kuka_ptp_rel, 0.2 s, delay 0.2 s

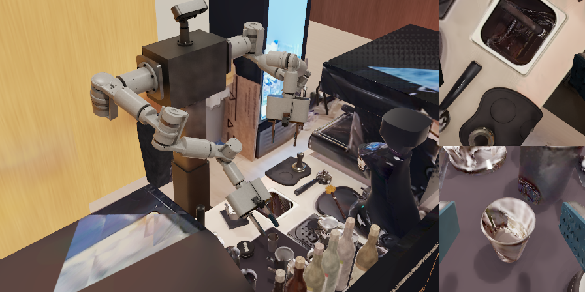R joints -14 98 -20 -59 26 62 99, 644 -142 100, 82 -1 -57, -1 -100 0, 61. L joints 4 98 -34 -72 -69 107 -17, 474 107 287, 14 -20 -97, -82 -58 0, 78. Torso joints 340. Base. Camera 1412 -1075 1282, -61 55 -56, 67 75 0

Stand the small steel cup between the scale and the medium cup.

R: PTP_REL {A1 -1.59, A2 -0.03, A3 1.02, A4 2.43, A5 -1.24, A6 -1.66, A7 -0.73}
R: GRIP(60.0)
L: GRIP(77.6)
